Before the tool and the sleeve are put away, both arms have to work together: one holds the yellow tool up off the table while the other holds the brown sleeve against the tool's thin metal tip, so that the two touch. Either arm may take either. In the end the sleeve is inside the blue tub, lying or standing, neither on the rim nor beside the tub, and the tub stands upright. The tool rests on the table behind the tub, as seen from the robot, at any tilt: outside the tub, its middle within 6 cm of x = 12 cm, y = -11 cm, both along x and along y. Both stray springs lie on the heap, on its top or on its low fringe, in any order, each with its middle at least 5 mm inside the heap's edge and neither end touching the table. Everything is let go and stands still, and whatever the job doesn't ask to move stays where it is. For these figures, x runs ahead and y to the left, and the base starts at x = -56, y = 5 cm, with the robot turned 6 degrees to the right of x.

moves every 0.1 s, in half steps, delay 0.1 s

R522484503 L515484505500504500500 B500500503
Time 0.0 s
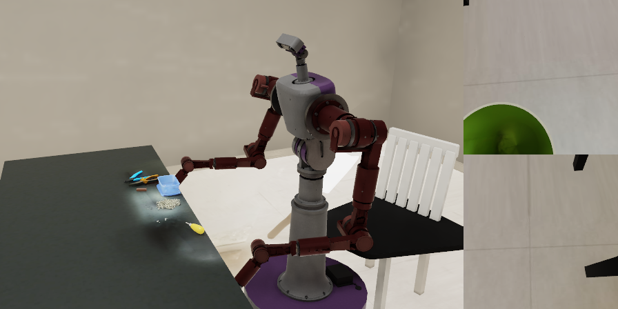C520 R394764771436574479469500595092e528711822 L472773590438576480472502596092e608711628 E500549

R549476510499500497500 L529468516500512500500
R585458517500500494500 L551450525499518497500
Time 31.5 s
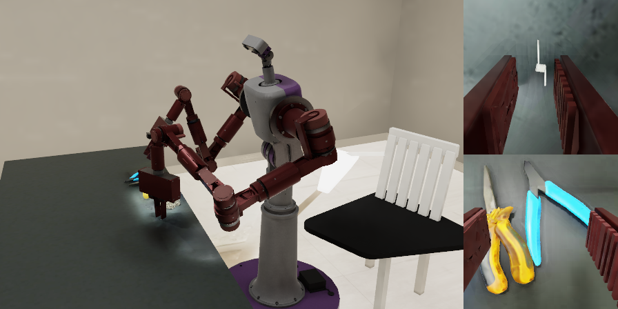C520 R404676738446582479463500593051e467699776 L431699643500600500581500441018e490654582 E500549

L501508498500496500500
L501504498
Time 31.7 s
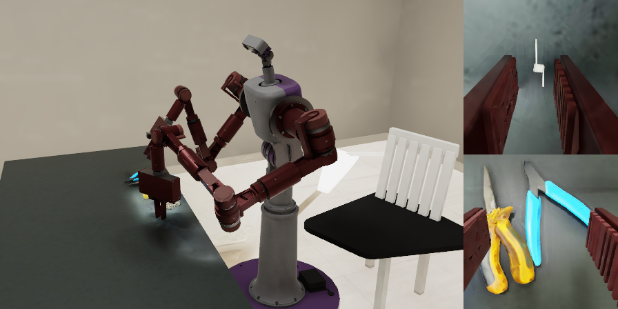C520 R404676738446582479463500593051e467699776 L431700643500600500582500442018e490655582 E500549

L501506498
L500508500
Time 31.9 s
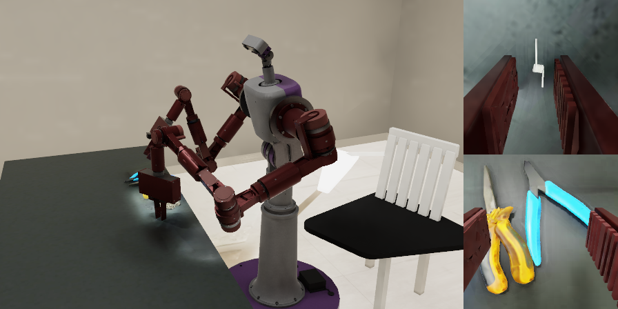C520 R404676738446582479463500593051e467699776 L431700643500600500582500443018e491655582 E500549

L500508500
L500506500
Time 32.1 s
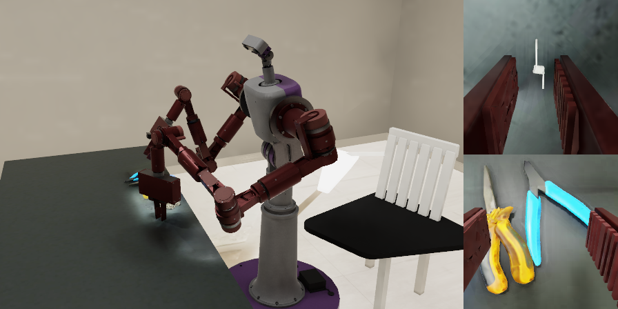C520 R404676738446582479463500593051e467699776 L431701643500600500582501443018e491655582 E500549

L500508500
L500500500
L500500500
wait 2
L500502500500500500482
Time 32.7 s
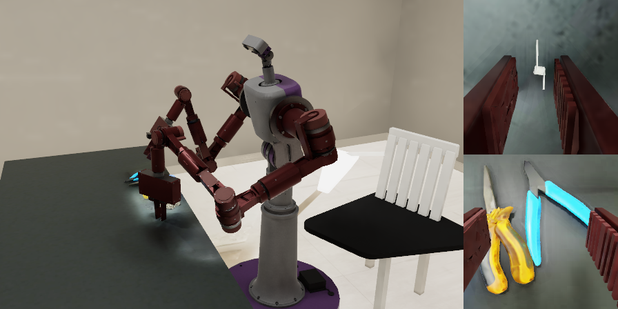C520 R404676738446582479463500593051e467699776 L431701643499600501582501443018e491655582 E500549

L500502500500500500482
hold
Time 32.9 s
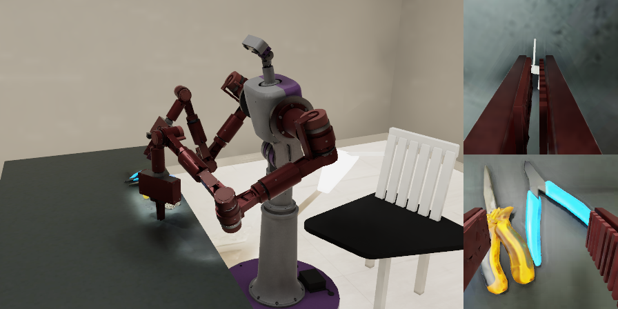C520 R404676738446582479463500593051e467699776 L431701643499600501582501443003e491655582 E500549

L501502496
hold
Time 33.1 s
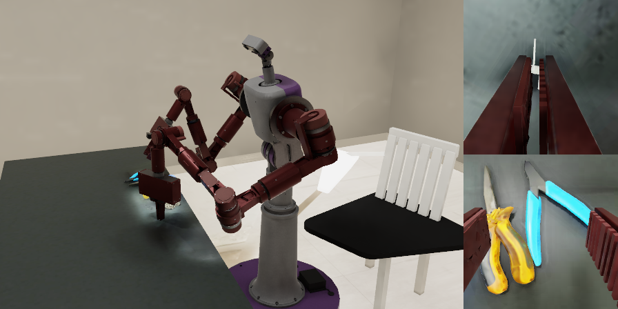C520 R404676738446582479463500593051e467699776 L431701643499600501582501443003e491655582 E500549

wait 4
L501474503500492500498
L501448504500482500498
L508454534500460500498
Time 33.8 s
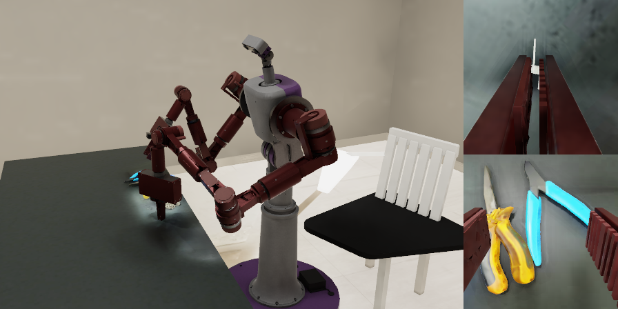C520 R404676738446582479463500593051e467699776 L432699643500600500585500447003e490655582 E500549

L513462563500442500498
L518478581500438500498
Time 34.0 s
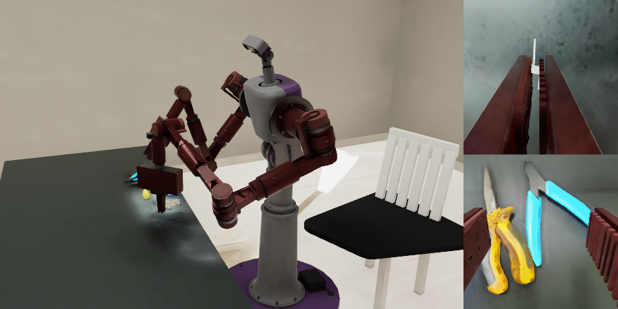C520 R404676738446582479463500593051e467699776 L433693649500600500595500470003e487653587 E500549

L518492586500434500498
L518500588500434500498
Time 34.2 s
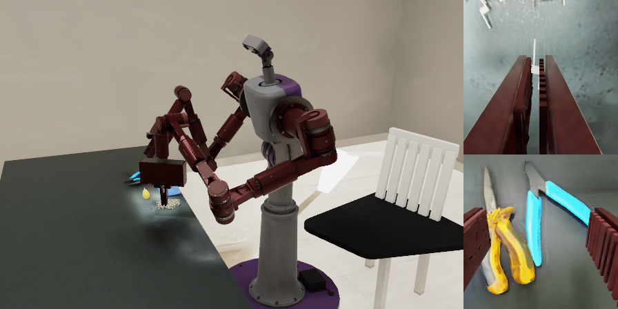C520 R404676738446582479463500593051e467699776 L434691656499600500599501489003e485654592 E500549

L519504584500434500498
L514516555500448500498
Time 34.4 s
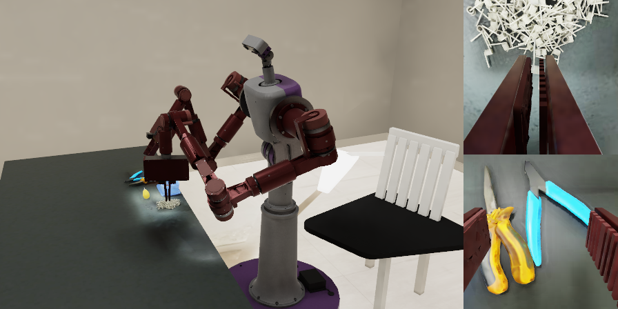C520 R404676738446582479463500593051e467699776 L436692667499600500597501522003e483656600 E500549

L508528532500464500498
L504524514500476500498
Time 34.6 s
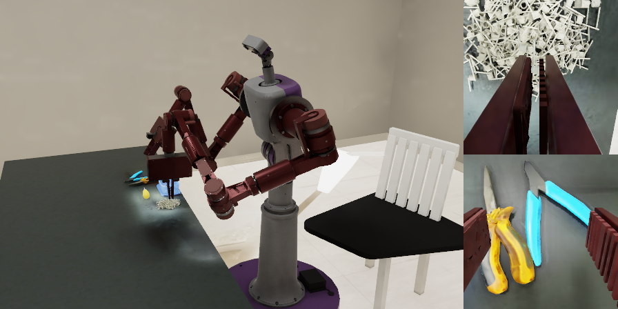C520 R404676738446582479463500593051e467699776 L437693670499600500594500533003e483658604 E500549

L502516507500488500498
L499508502
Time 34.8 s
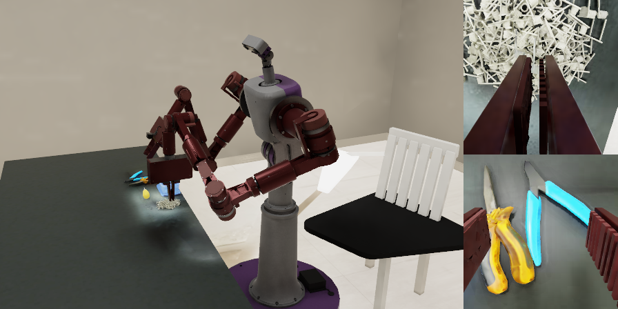C520 R404676738446582479463500593051e467699776 L437695671500600500592500540003e484659604 E500549

hold
hold
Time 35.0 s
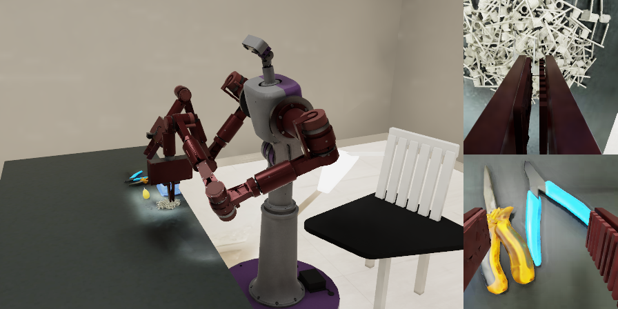C520 R404676738446582479463500593051e467699776 L437696671500600500591500541003e484660605 E500549

hold
L499500504
L497500510
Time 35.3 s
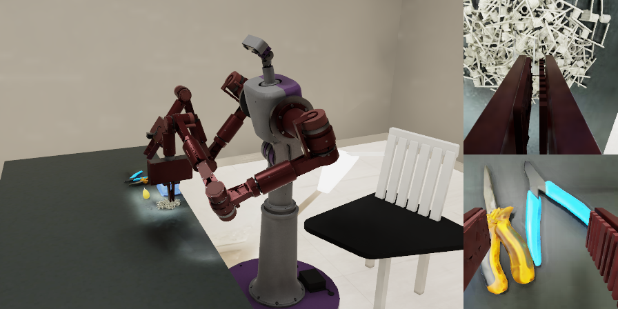C520 R404676738446582479463500593051e467699776 L437696671500600500591500541003e484660605 E500549

L498500508
hold
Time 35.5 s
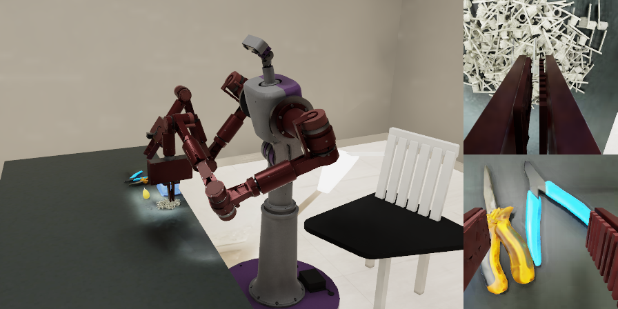C520 R404676738446582479463500593051e467699776 L437696672500600500591500541003e484660605 E500549

hold
hold
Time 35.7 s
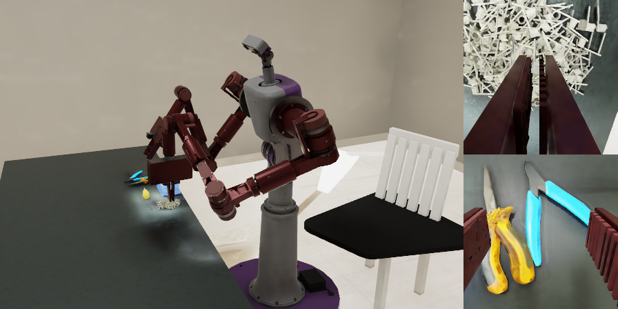C520 R404676738446582479463500593051e467699776 L437696672500600500591500541003e484660606 E500549

L500500500500500500514
L500500500500500500507
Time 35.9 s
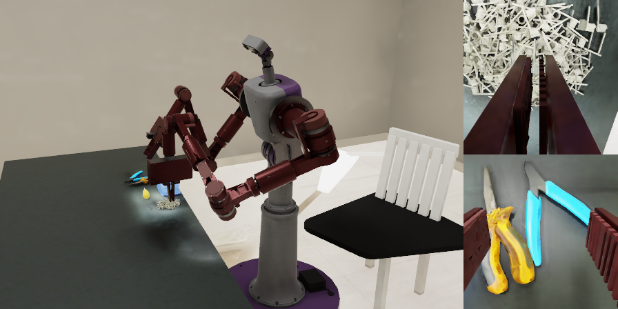C520 R404676738446582479463500593051e467699776 L437696672500600500591500541007e484660606 E500549

hold
hold
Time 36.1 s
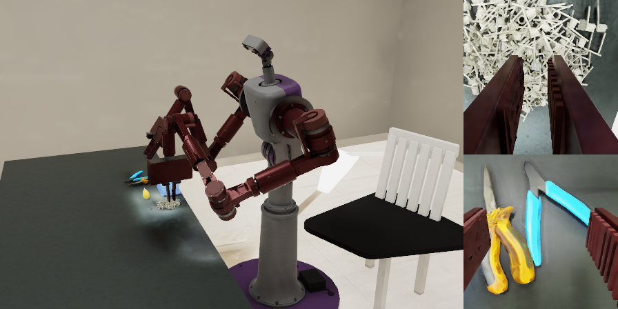C520 R404676738446582479463500593051e467699776 L437696672500600500591500541011e484660606 E500549

hold
hold
